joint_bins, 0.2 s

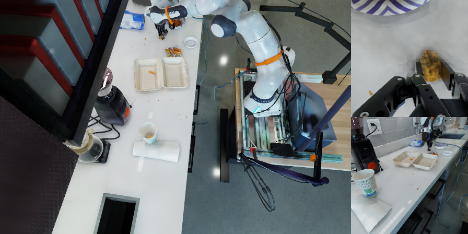R joints -29 47 -7 -74 6 122 -76, 621 -419 13, 1 -1 -100, -63 78 -1, 32. Camera 407 732 1114, 5 -45 -89, -100 -9 -1

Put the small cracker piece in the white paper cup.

128 125 128 128 128 125 128 93
